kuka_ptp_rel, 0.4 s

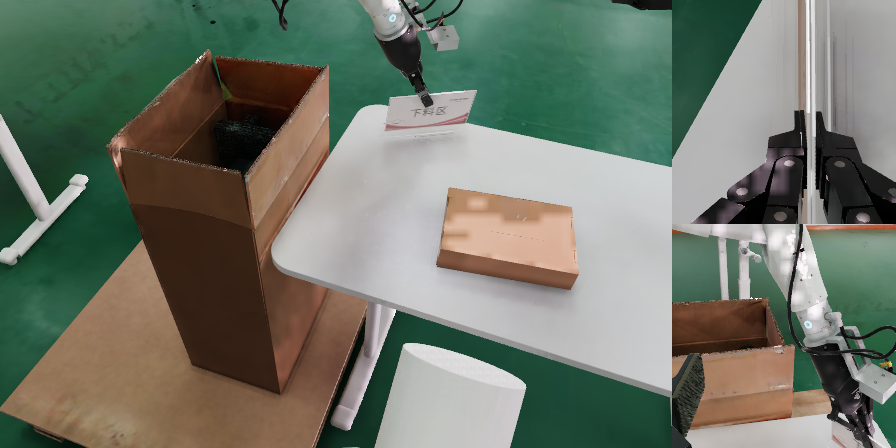R joints 60 -37 -14 73 -43 -85 1, 388 -47 493, 21 97 -11, 98 -20 5, 97. L joints -97 66 93 -27 66 49 -20, 616 198 103, 39 -31 -87, -84 -51 -19, 3. Camera -421 16 756, 65 26 -71, 37 -93 0

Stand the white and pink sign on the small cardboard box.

L: PTP_REL {A1 -5.58, A2 -0.52, A3 -0.43, A4 1.10, A5 -1.36, A6 8.50, A7 0.26}
L: GRIP(0.0)
